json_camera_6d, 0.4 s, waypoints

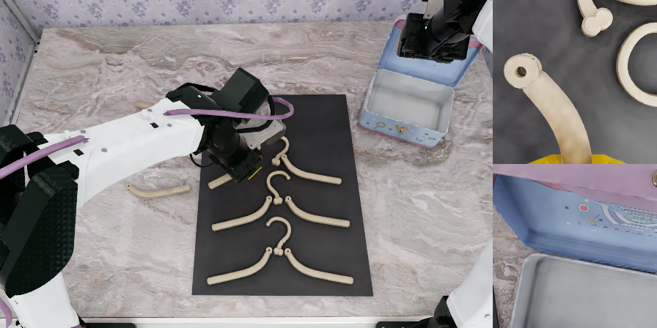R 322 -213 681, 12 -4 99, 98 16 -12, 31. L 0 0 713, 28 28 92, 62 67 -40, 11. Camera 704, -2 -44 -90
{"right": {"position": [0.322, -0.213, 0.681], "rotation": [0.159, -0.986, -0.058, 0.980, 0.165, -0.115], "gripper": 0.031}, "left": {"position": [0.000, 0.000, 0.713], "rotation": [0.728, -0.685, -0.016, 0.623, 0.672, -0.400], "gripper": 0.011}}

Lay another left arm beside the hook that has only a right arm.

{"right": {"position": [0.353, -0.246, 0.655], "rotation": [0.180, -0.950, -0.255, 0.965, 0.221, -0.141], "gripper": 0.031}, "left": {"position": [0.010, -0.001, 0.720], "rotation": [0.854, -0.497, -0.151, 0.414, 0.827, -0.380], "gripper": 0.000}}
